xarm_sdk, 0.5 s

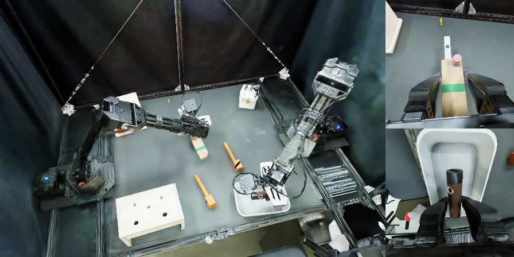R -242 -181 79, 1 -1 -100, 99 -13 1, 24. L 165 25 57, 78 11 -62, 17 -99 3, 42. Camera -510 150 905, 60 -13 -79, -22 -97 -1
right.set_servo_cartesian([-241.6, -180.9, 79.4, 179.6, 0.4, 82.8])
right.set_gripper_position(345)
left.set_servo_cartesian([165.1, 25.1, 57.1, 177.0, -51.8, 12.0])
left.set_gripper_position(592)

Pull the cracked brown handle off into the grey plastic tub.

right.set_servo_cartesian([-241.5, -181.0, 79.2, 179.6, 0.4, 82.8])
right.set_gripper_position(133)
left.set_servo_cartesian([174.8, 34.9, 47.6, 178.4, -52.1, 13.1])
left.set_gripper_position(351)
